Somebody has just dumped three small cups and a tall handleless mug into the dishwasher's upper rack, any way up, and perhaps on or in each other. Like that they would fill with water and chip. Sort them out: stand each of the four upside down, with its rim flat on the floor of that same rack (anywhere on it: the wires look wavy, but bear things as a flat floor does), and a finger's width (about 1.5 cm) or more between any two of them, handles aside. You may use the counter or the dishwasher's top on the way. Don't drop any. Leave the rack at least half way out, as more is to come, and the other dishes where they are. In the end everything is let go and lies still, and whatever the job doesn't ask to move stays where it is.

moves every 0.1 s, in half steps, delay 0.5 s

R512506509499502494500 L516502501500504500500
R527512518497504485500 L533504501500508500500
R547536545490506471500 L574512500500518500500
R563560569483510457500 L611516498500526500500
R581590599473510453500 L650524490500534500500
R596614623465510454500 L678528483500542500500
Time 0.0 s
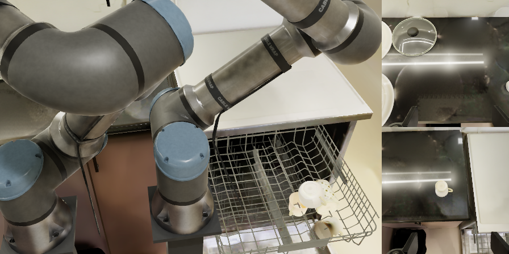C542 R467600461493588547599500515088 L382602477493588548599499517087

R616630634461508461500 L693534470500546500500
R632640635460508469500 L699538459500550500500
R648644626460506479500 L687538449500548500500
R661644615462506486500 L674536442500546500500
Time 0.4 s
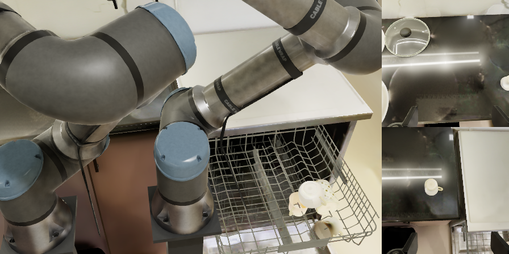C542 R473604467506590544599488512088 L391603477496588548600499509087

R673644597465504492500 L641530447500538500500
R681644582468504497500 L610526454500530500500
R689642562471502502500 L573518467500520500500
R695642546472502504500 L544510479500512500500
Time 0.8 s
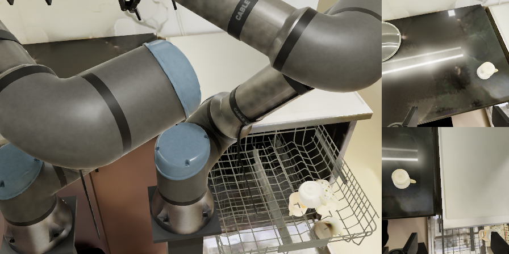C542 R486619483523593529596473511088 L414607474506588548599499490087

R697640526476502507500 L523506489500506500500
R700640511477502509500 L511504494
R699638490481502512500 L507502497
R700638476483502513500 L502502498
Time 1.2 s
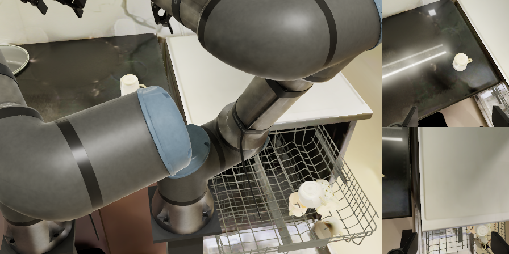C542 R506636494526595514595472513088 L430611468513588546597499475087

R696636457485502513500 L502500498
R692636444487500514500
R686634426489500514500
R681632412491500514500
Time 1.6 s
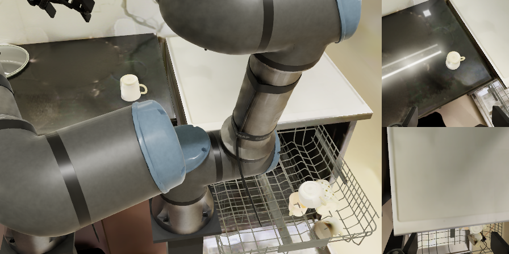C542 R530653498524597504596476515088 L433611466514588546596499472087

R672632394495500515500
R667630383497500516500
R656630368499500516500
R648628358499500514500
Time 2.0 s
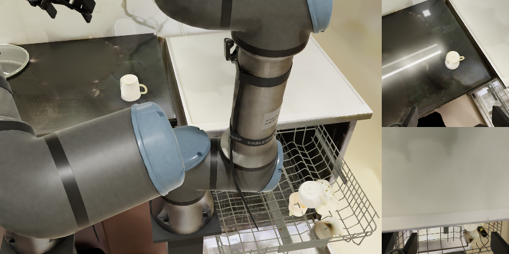C542 R553669493518598498597482516088 L433611466514588546596499472087

R634628345501500515500
R624626335501500513500
R608624323503500513500
R597622316505500513500
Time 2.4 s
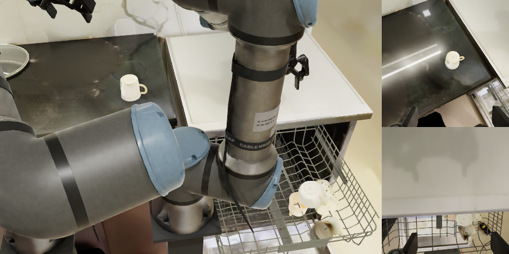C542 R574685481512599496598489517088 L433611466514588546596499472087

R579616317506500511500
R564610319506500510500
R545590348507500508500
R531572378505500505500
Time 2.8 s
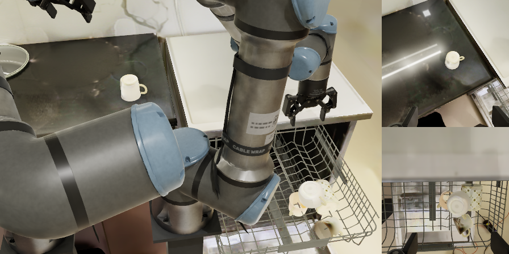C542 R590700463506600496598494516088 L433611466514588546596499472087

R518548418
R509528451
R504516472
R501508486
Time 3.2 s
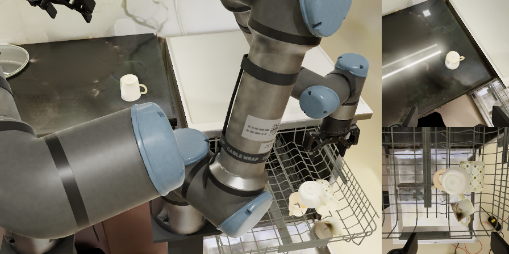C542 R600714441502600498599499516088 L433611466514588546596499472087

R499504494
R498502498
hold
hold
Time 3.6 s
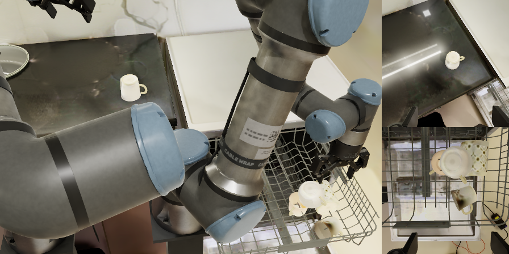C542 R602719432500600500599500516088 L433611466514588546596500472087

hold
R501488504502494502500
R501476506503490503500
R504484521508472508500
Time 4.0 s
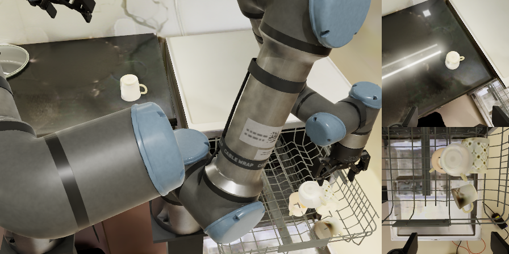C542 R602719431500600500599500517088 L433611466514588546596499472087

R507494534516454512500
R509526553524432513500
R510556568531414517500
R512586578537402516500
R512606587544394514500
R511622590549394511500
R509630592551394509500
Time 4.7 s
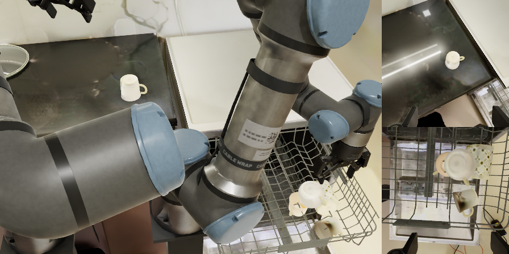C542 R602718433496600504596503529088 L433611466514588546596499472087

R503628582548408504500
R498624575542422503500
R494606558533444501500
R492588545522462501500
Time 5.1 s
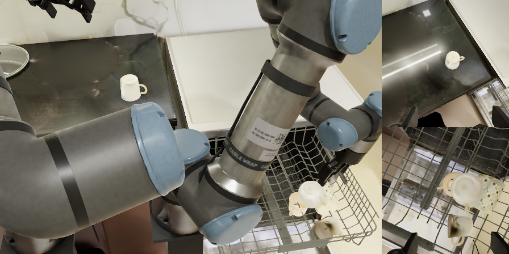C542 R603729443485598516575501566088 L433611466514588546596499472087

R494560529515478499500
R496536520508488500500
R497520512504494499500
R499508506
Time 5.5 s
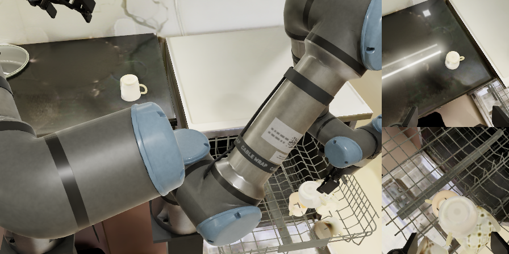C542 R604744452475593526546488588088 L433611466514588546596499472087

R501504504
hold
hold
hold
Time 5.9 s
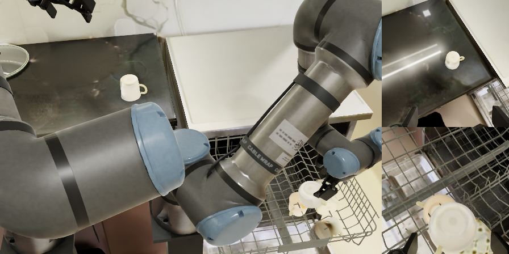C542 R603751456472591529538483591088 L433611466514588546596499472087

hold
hold
hold
R495514503498500502500
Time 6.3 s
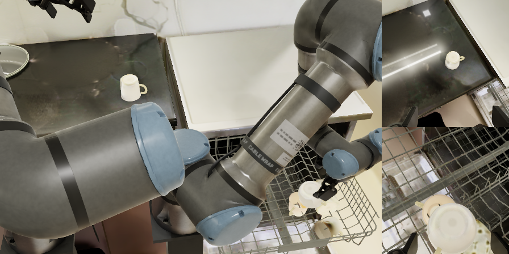C542 R603752456472591530538482591088 L433611466514588546596499472087

R492530508
R485550513496500501500
R482566519
R479570520
R480568518
R482558517
R487548514
R490534508
R495522505
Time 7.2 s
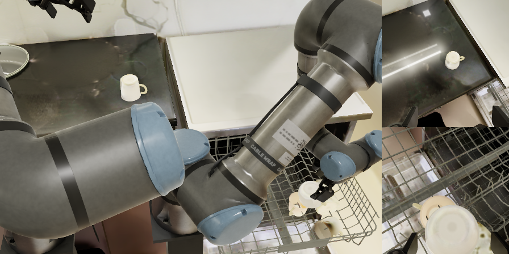C542 R601758458472592528538483591088 L433611466514588546596499472087

R497512503
R498506502
hold
hold
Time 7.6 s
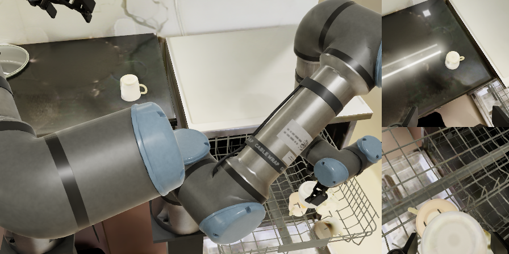C542 R599764460472592528538484591088 L433611466514588546596499472087

hold
hold
R500500498498500500460
R500500498498500500460
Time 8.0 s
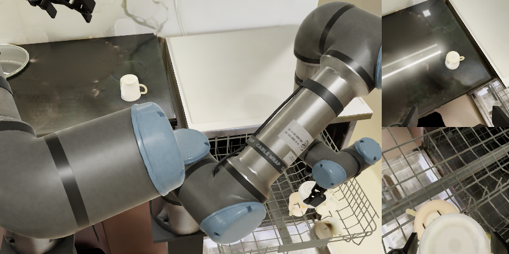C542 R599766461472592528538484591088 L433611466514588546596499472087

R491484494498500500460
R481468492
R459442483500498502460
R440422477500498502460
R396426459496490507460
R359434445495484513490
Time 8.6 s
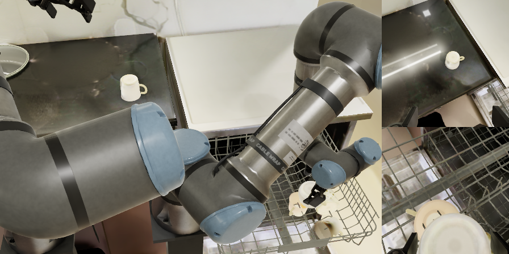C542 R599766460472592527538484591081 L433611466514588546596499472087

R328460434493478521490
R307484425493474525490
R298508421492472529490
R294524420491472531490
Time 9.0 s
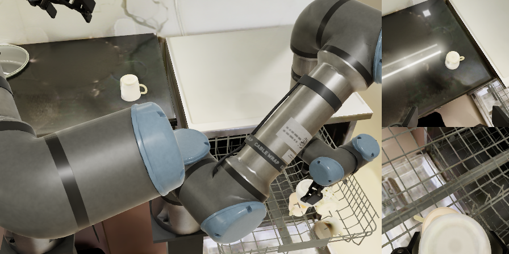C542 R593759458471592527537485592081 L433611466514588546596499472087

R296542421493472531490
R296556421493470531490
R315578427494474529490
R334596435496476528490
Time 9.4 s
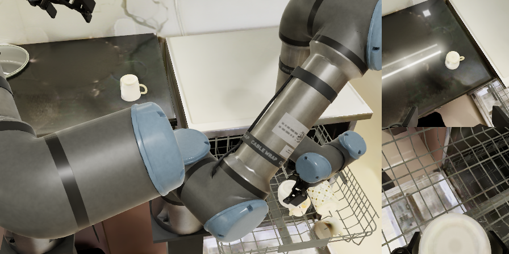C542 R572755450461590520530491595081 L433611466514588546596499472087

R378596451497482522490
R415592465499488516490
R451568479500492510490
R475544491501496504490
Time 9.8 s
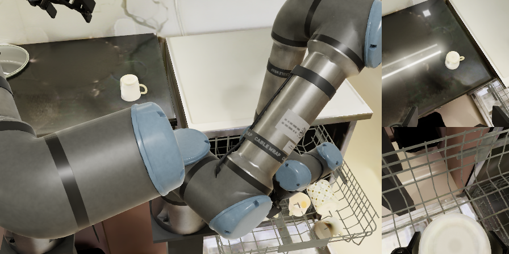C542 R548761440448584512519498598081 L433611466514588546596499472087

R488526497
R496512501
R498506502
hold
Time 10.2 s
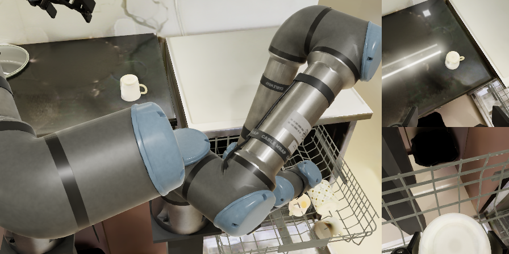C542 R534772435440580507512500599081 L433611466514588546596499472087

hold
hold
hold
hold
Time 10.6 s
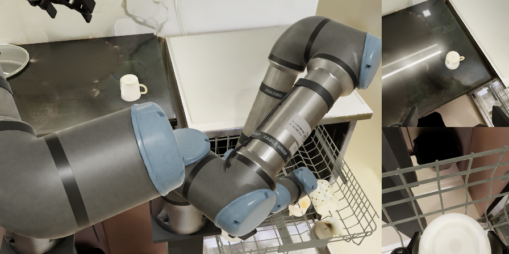C542 R532775434439579506511500599081 L433611466514588546596499472087

R500508500
R500518500
R500524500
R500526500
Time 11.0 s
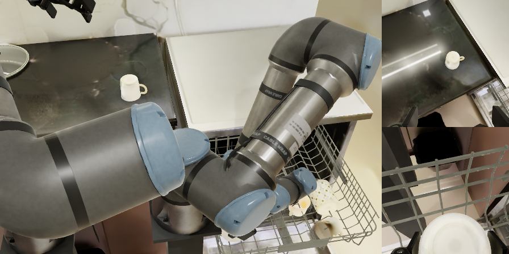C542 R532776434439579507511500599081 L433611466514588546596499472087

R500524500
R500520500
R500514500
R500510500
R500506500
hold
